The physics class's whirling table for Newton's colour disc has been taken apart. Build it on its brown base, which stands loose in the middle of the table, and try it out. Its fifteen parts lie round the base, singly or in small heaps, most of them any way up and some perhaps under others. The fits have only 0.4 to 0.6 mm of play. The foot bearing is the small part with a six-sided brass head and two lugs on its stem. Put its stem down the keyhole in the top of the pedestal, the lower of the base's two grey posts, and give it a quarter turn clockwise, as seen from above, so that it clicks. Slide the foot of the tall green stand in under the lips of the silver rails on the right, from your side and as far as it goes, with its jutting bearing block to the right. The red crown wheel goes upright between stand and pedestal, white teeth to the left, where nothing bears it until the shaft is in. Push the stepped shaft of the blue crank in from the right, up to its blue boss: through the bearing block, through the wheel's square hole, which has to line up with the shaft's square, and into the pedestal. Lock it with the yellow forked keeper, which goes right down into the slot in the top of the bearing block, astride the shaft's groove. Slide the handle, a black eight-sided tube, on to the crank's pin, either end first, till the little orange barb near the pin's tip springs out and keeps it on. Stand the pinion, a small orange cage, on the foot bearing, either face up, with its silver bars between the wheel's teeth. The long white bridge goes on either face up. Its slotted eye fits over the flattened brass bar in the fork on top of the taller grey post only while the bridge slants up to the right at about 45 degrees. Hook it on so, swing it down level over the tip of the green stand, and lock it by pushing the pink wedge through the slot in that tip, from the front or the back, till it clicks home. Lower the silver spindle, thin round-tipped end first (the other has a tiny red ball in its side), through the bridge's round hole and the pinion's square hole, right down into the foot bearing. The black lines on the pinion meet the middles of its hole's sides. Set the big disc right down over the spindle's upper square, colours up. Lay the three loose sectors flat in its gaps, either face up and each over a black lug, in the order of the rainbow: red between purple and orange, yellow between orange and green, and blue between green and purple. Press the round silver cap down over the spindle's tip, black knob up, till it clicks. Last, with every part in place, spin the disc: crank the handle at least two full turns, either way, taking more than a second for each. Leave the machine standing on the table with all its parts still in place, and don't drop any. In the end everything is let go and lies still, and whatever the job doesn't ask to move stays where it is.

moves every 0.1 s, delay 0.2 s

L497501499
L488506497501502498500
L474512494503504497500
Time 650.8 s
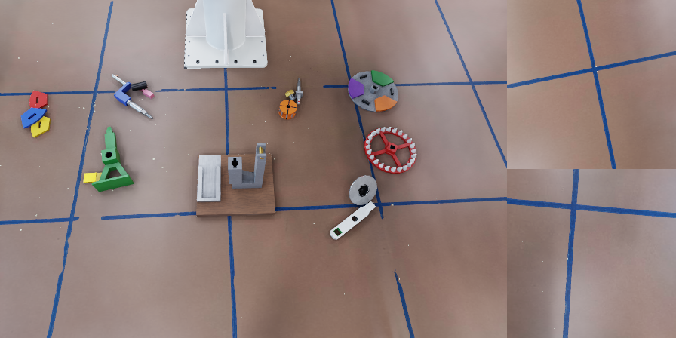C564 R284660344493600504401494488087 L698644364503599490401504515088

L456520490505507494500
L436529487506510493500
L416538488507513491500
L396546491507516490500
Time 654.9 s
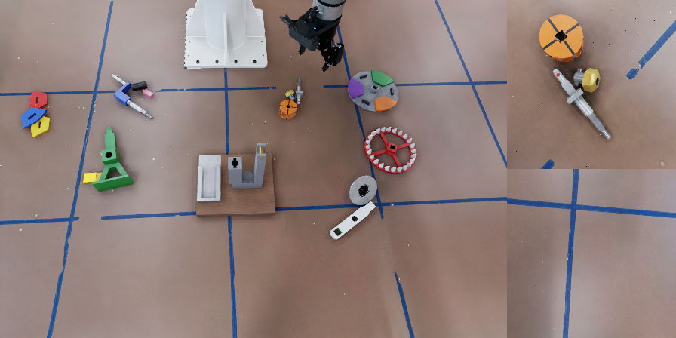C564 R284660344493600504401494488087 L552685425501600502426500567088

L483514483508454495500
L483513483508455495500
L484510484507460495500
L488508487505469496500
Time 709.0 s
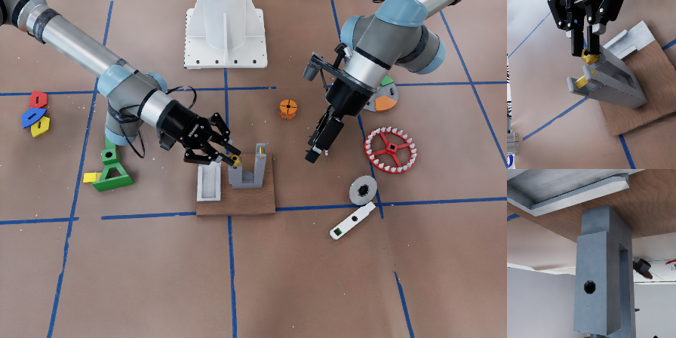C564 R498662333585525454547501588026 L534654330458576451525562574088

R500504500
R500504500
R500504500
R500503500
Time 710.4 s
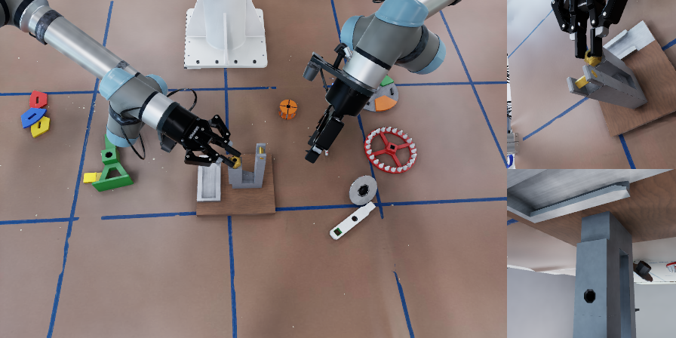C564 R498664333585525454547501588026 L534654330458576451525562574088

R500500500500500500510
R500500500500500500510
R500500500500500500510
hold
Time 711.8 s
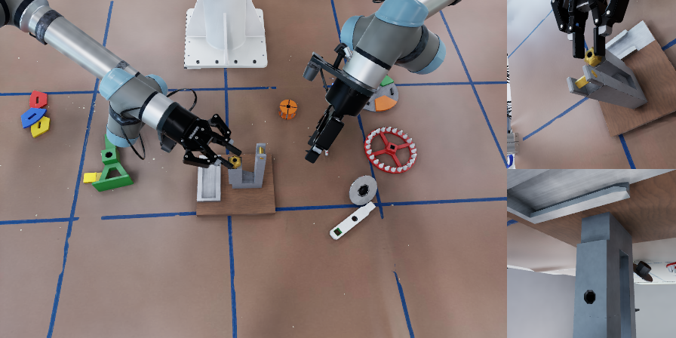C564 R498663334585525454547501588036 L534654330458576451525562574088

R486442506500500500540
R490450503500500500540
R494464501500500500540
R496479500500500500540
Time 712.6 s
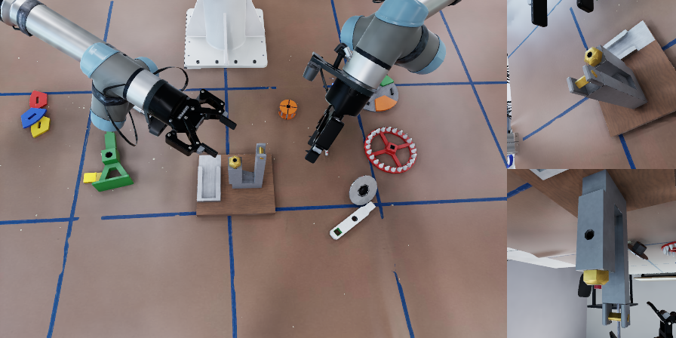C564 R494648336585524454547501588084 L534654330458576451525562574088

hold
hold
hold
hold
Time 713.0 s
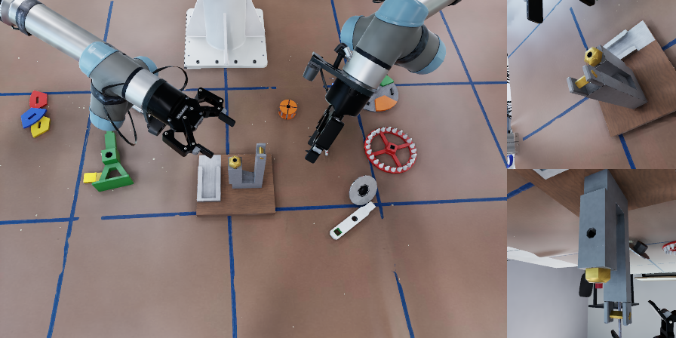C564 R494648335585524453548501588086 L534654330458576451525562574088

hold
hold
hold
hold
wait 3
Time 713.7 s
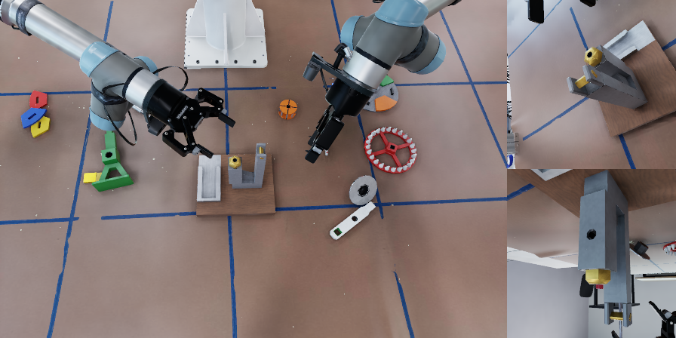C564 R494648335585524453548501588086 L534654330458576451525562574088

hold
R502499499500499502500
R506501497498498506500
R511504493496496512500
R517506488494494518500
R521509485492492524500
R523510482491490529500
R522511481491488533500
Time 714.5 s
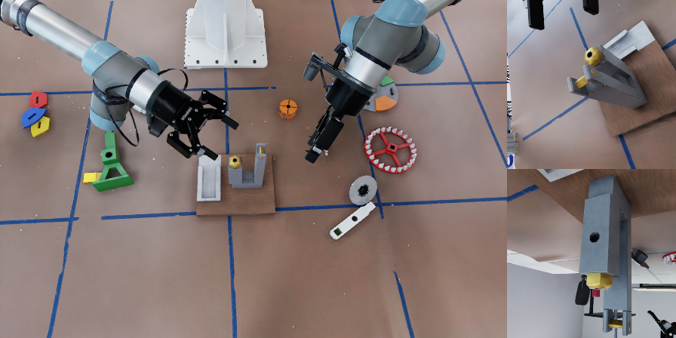C564 R497650334584532456544509589086 L534654330458576451525562574088

R519510481491485536500
R514507482493484537500
R509504484495483536500
R504501487497483534500
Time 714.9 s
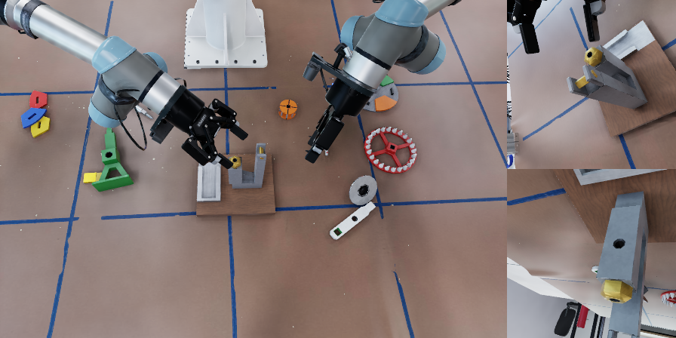C564 R503653330576552461529527592086 L534654330458576451525562574088

R500498490498483530500
R497495493500485526500
R495494495500487521500
R495494497501490515500
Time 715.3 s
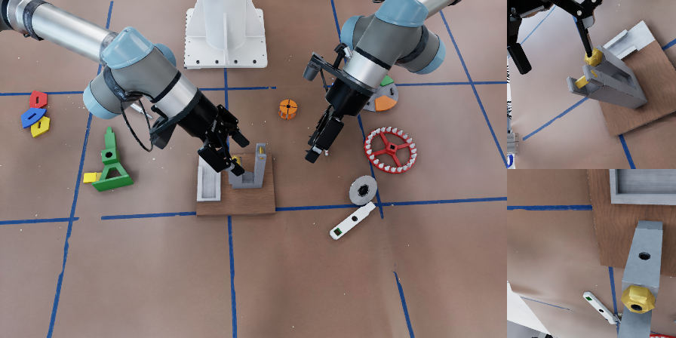C564 R504654327563572470505534594086 L534654330458576451525562574088

R496495498501494509500
R497496499500497505500
R498497499
R499497499
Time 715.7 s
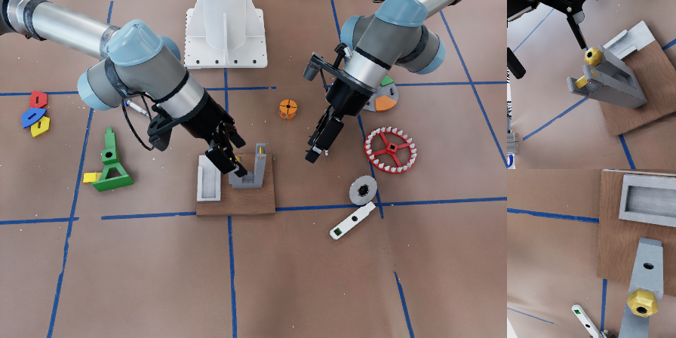C564 R503653326557578475495534594086 L534654330458576451525562574088

R499497498
R499498498
R500498498
R500499499
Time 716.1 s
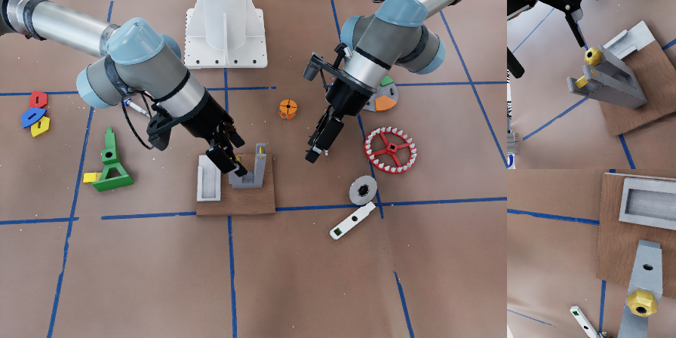C564 R503652326557578475495534594086 L534654330458576451525562574088

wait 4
R499503501501498502500
R497507501502494507500
R494513501504489514500
R489517502506483522500
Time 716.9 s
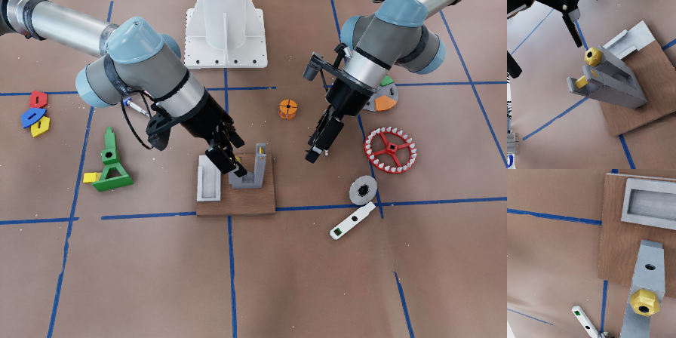C564 R503652326556579476493534594086 L534654330458576451525562574088

R485517505509478527500
R481513509513474528500
R479506513516472527500
R480499516518474523500
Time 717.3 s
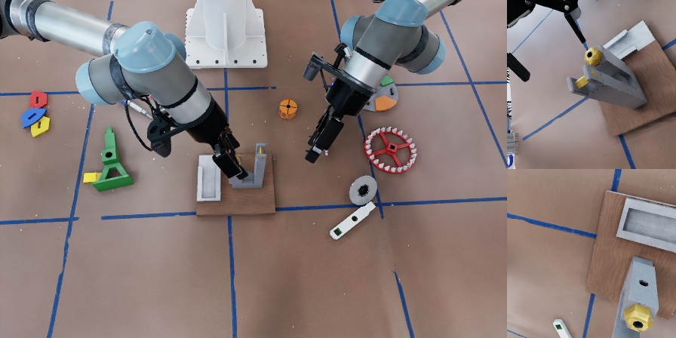C564 R500656327541591489471524593086 L534654330458576451525562574088

R483493516518477518500
R487491514515483512500
R492492510510489507500
R495495506506494504500
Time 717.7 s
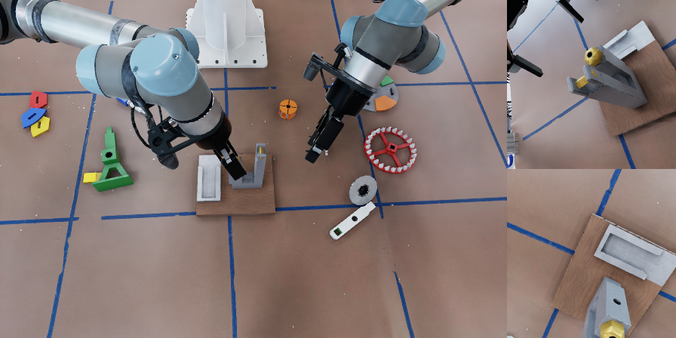C564 R495656331525596509450505587086 L534654330458576451525562574088

R497497503503497502500
R498499501
hold
hold
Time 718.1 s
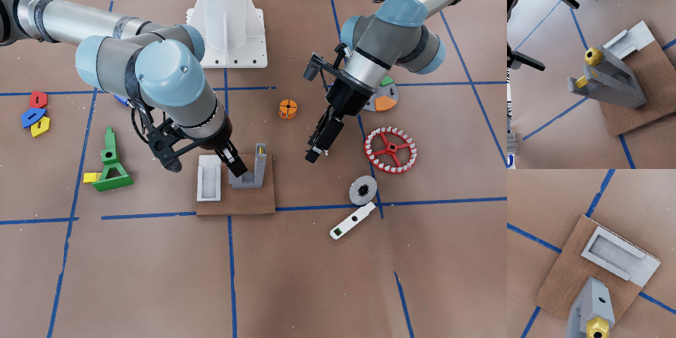C564 R495655332523596513447501585086 L534654330458576451525562574088

hold
hold
hold
hold
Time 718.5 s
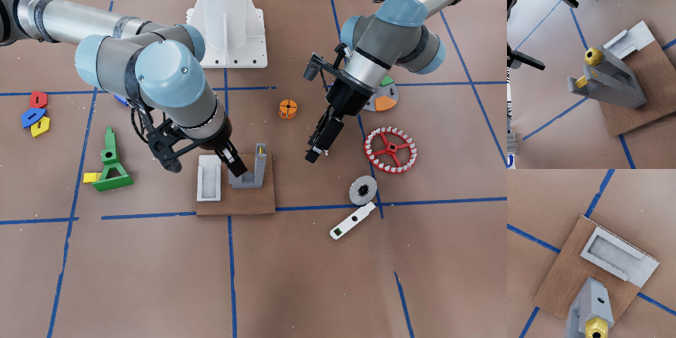C564 R494655332522597514447500585086 L534654330458576451525562574088

R503513502
R509535505
R511547508
R510543509
R506532507
R503520505
R502511503
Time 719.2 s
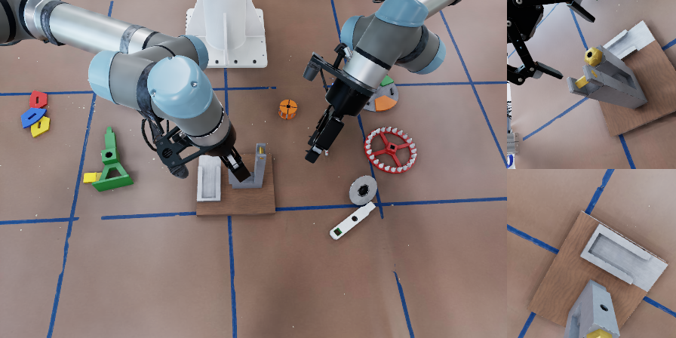C564 R497664333523596513447501585086 L534654330458576451525562574088

R501506502
hold
hold
R499497500
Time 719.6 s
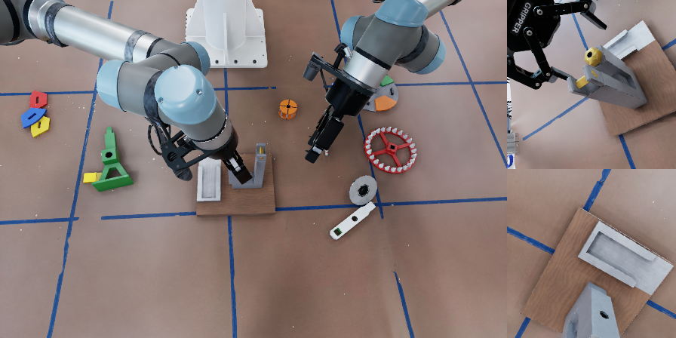C564 R497667334523596514447500585086 L534654330458576451525562574088

R499496499
R499496499
R500496499
R500497499
R500498498
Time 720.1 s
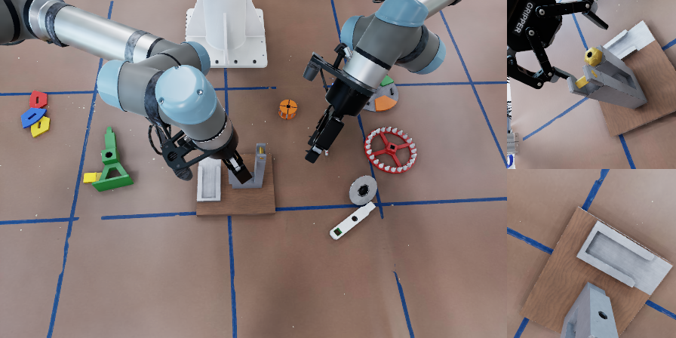C564 R497667334522597514447500585086 L534654330458576451525562574088

hold
hold
hold
hold
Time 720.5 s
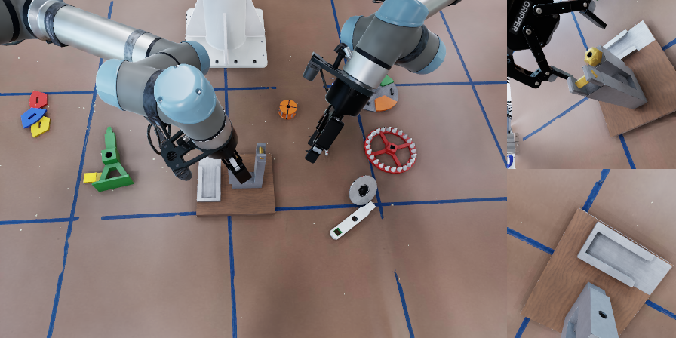C564 R497666333523596514447501585086 L534654330458576451525562574088

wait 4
R500500501500500500460
R500500501500500500460
R500500501500500500460
hold
R500500501500500500460
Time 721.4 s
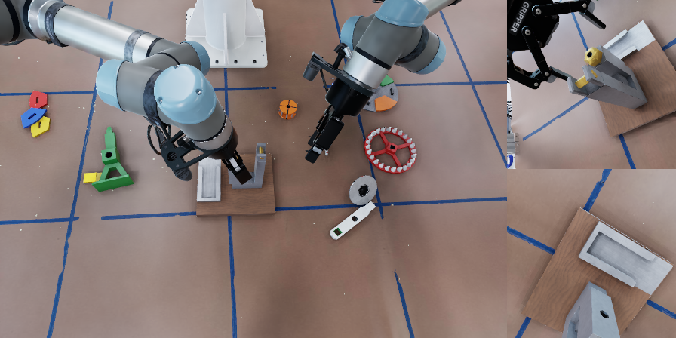C564 R497667333523596513447501585076 L534654330458576451525562574088

R500500501500500500460
R499500501500500500460
R499501501500500500460
R499501500500500500460
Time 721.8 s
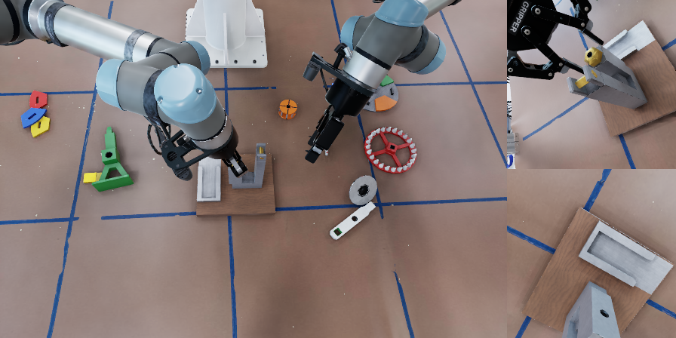C564 R497666334523596513447501585040 L534654330458576451525562574088

R499501500500500500471
R499501500500500500473
R499501500500500500473
R499501500500500501473
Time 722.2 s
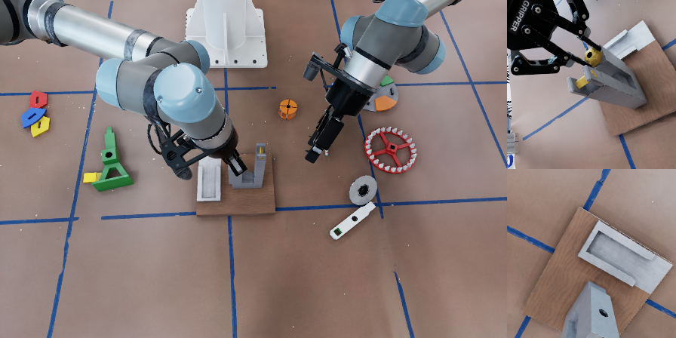C564 R497666334523596513447501585026 L534654330458576451525562574088

hold
hold
hold
hold
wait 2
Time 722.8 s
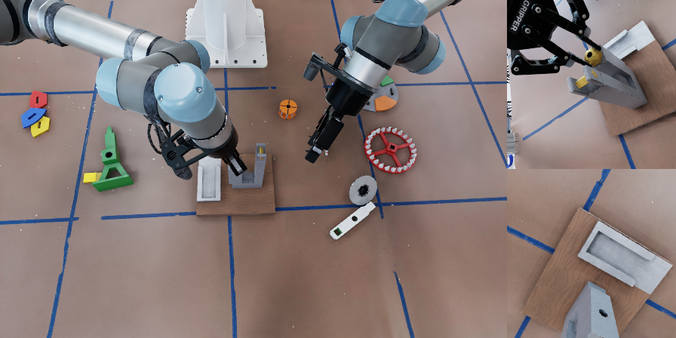C564 R497666334522597513447501585026 L534654330458576451525562574088

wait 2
R500500500501508500490
R500500500501516500490
R500500500501524500490
R500500500500528500490
R500500500500531500490
R500500500500532500490
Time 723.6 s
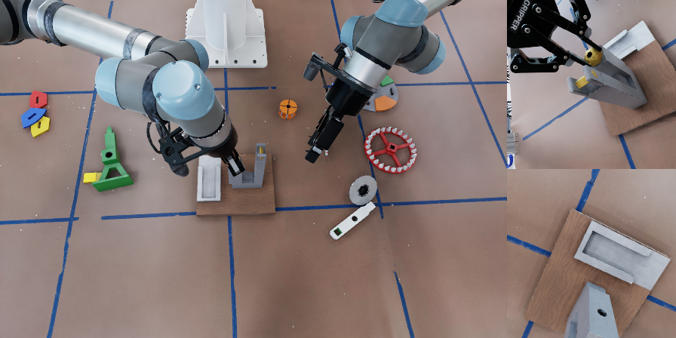C564 R497666334524597511459500591026 L534654330458576451525562574088

R500500500500533500490
R500500500500533499490
R500500500500533499490
R500500500500533499490
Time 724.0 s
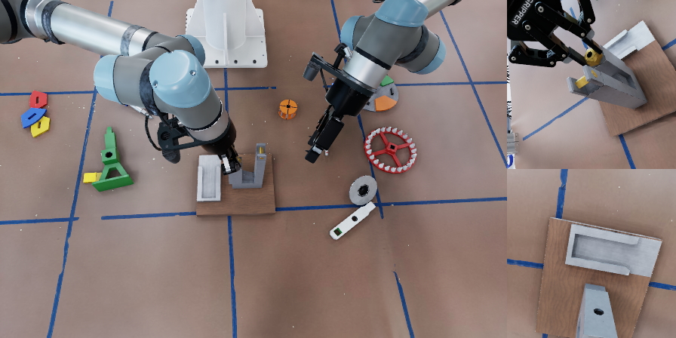C564 R497666334526597503488500599026 L534654330458576451525562574088

R500500500501533500490
R500500500501533500490
R500500500501533500490
R500500501500533500490
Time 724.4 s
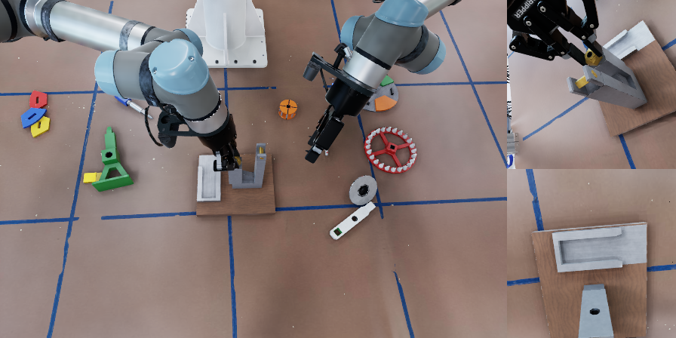C564 R497666334526596496513500599026 L534654330458576451525562574088

R500500501500533500490
R500500501500533500490
R500500501500533500490
R500500501500533500490
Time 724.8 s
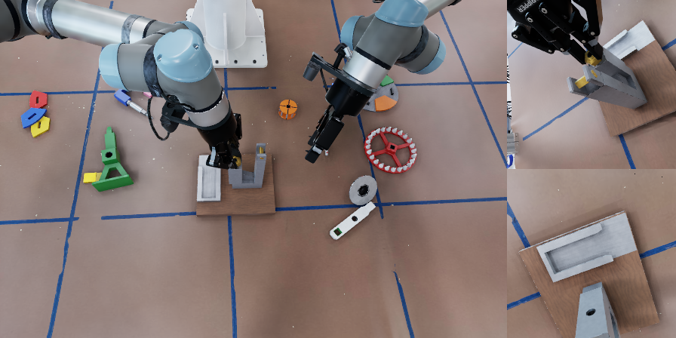C564 R497666334524596488543500590026 L534654330458576451525562574088

R500500501501533500490
R500500501501533500490
R500500501501533500490
R500500501500533500490
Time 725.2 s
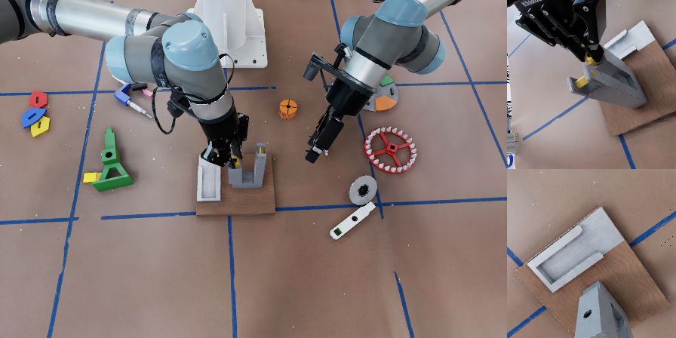C564 R497666334520596483563500577026 L534654330458576451525562574088

R500500501500528500490
R500500501500523500490
R501500501500518500490
R501500501500514500490
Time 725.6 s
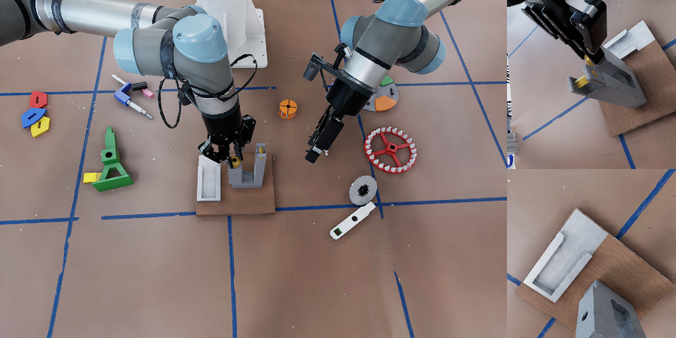C564 R497666334515596478582500557026 L534654330458576451525562574088

R501500501500509500490
R501500501501506500490
hold
R500500500500500500490
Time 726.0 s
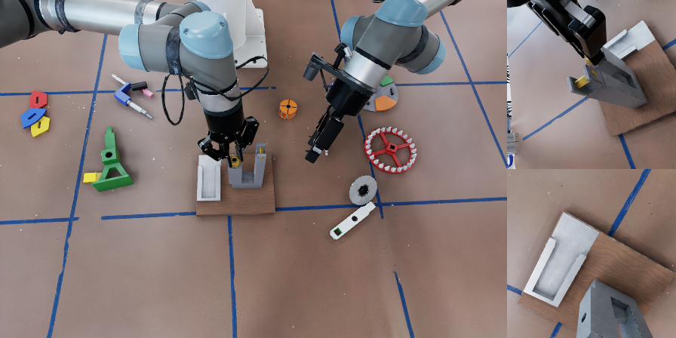C564 R497666334513596477587500550026 L534654330458576451525562574088

hold
hold
hold
R500500500500500500514
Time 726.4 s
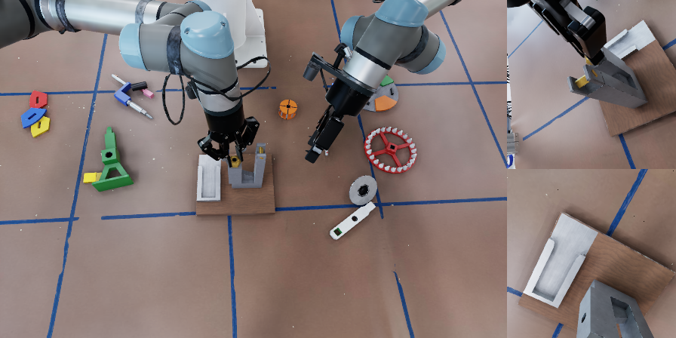C564 R497666334513596477587500549026 L534654330458576451525562574088

R500500500500500500510
R500500500500501500510
R500500500500501500510
R500500500500500500509
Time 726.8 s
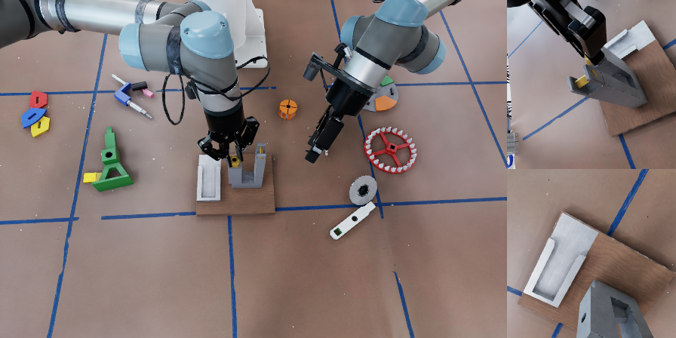C564 R497666334513596477587500549026 L534654330458576451525562574088

hold
hold
hold
hold
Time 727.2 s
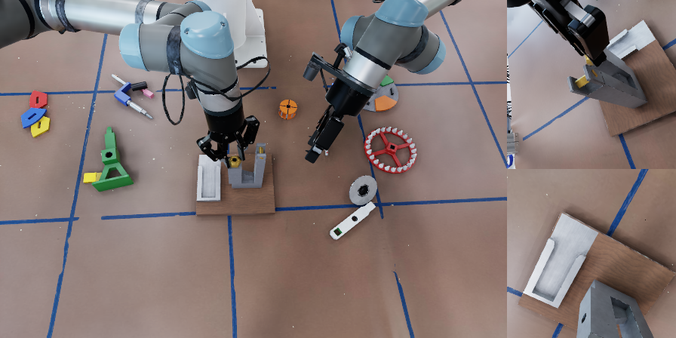C564 R497666334513596477587500549036 L534654330458576451525562574088

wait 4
R499485501
R498470503
R498451503500501500540
R498435501500501500540
R499446501500501500540
R499460500500500500540
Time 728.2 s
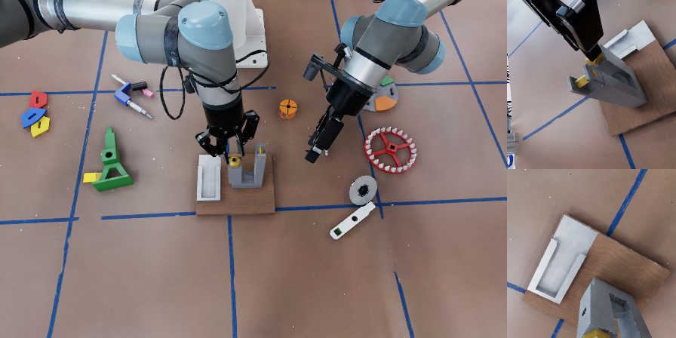C564 R496657335513596477587500549041 L534654330458576451525562574088

R500476500500500500540
R500488499500500500525
R500494499500500500511
R500496499500500500511
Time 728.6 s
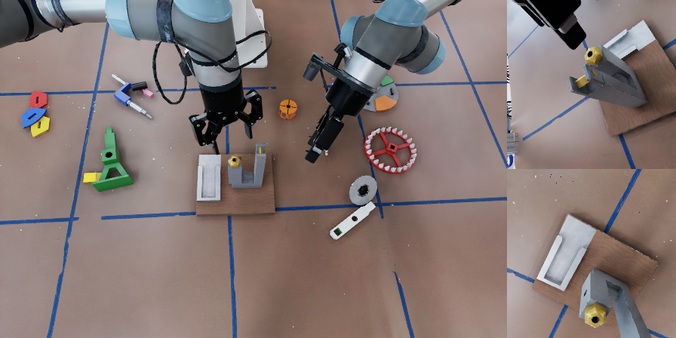C564 R496650335513596477587500549079 L534654330458576451525562574088

R500498499500500500505
hold
hold
hold
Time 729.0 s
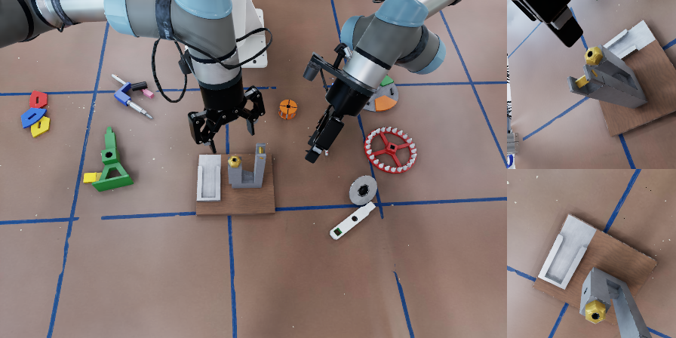C564 R496649335513596477587500549086 L534654330458576451525562574088

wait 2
R497505501
R487516502498501500500
R471532505497503500500
R451549510495504499500
R431564516493506499500
R412572522492507498500
